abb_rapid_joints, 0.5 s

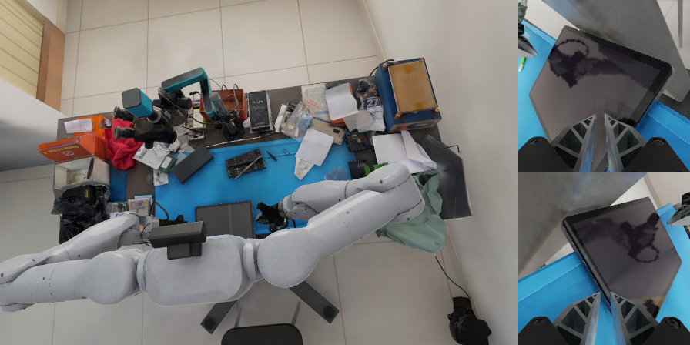R joints 4 -22 -71 -125 -28 -14 -4, 129 -89 34, -7 76 -65, 51 59 63, 8. L joints -4 0 65 -121 41 -31 -3, 128 148 32, -6 -75 -66, -50 59 -63, 8. Camera 15 -232 1143, 26 10 -96, -11 -98 -14
T_ROB_R: MoveAbsJ [4.1,-21.5,-70.7,-124.5,-28.2,-14.0,-4.1], vmax, fine, tool0;
T_ROB_R: g_MoveTo 7.7;
T_ROB_L: MoveAbsJ [-3.9,-0.1,64.7,-121.3,40.6,-31.3,-2.5], vmax, fine, tool0;
T_ROB_L: g_MoveTo 8.2;

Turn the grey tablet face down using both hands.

T_ROB_R: MoveAbsJ [4.1,-15.6,-76.2,-128.1,-49.0,-6.3,-8.4], vmax, fine, tool0;
T_ROB_R: g_MoveTo 20.9;
T_ROB_L: MoveAbsJ [-1.2,12.9,65.0,-123.3,67.5,-31.0,9.8], vmax, fine, tool0;
T_ROB_L: g_MoveTo 20.9;
